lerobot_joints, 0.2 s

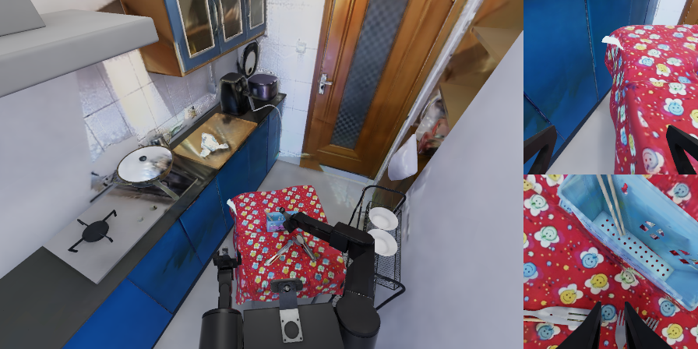R joints -67 29 87 -76 -73 -8 52, 558 -101 119, 33 27 -90, 66 -75 1, 21. L joints -5 -6 1 104 6 1 -33, 438 241 97, 92 2 -39, 2 -100 0, 99. Camera -116 79 1253, 70 -4 -71, -7 -100 -1
{"right_j1.pos": -66.6, "right_j2.pos": 29.1, "right_j3.pos": 86.8, "right_j4.pos": -75.9, "right_j5.pos": -73.3, "right_j6.pos": -7.5, "right_j7.pos": 51.9, "right_grip.pos": 21, "left_j1.pos": -4.7, "left_j2.pos": -5.9, "left_j3.pos": 0.9, "left_j4.pos": 104.3, "left_j5.pos": 5.9, "left_j6.pos": 1.1, "left_j7.pos": -32.7, "left_grip.pos": 99}

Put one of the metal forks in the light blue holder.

{"right_j1.pos": -67.1, "right_j2.pos": 30.1, "right_j3.pos": 87.8, "right_j4.pos": -76.9, "right_j5.pos": -74.7, "right_j6.pos": -9.1, "right_j7.pos": 58.9, "right_grip.pos": 22, "left_j1.pos": -4.5, "left_j2.pos": -6.0, "left_j3.pos": 1.0, "left_j4.pos": 104.6, "left_j5.pos": 5.9, "left_j6.pos": 1.1, "left_j7.pos": -33.2, "left_grip.pos": 99}
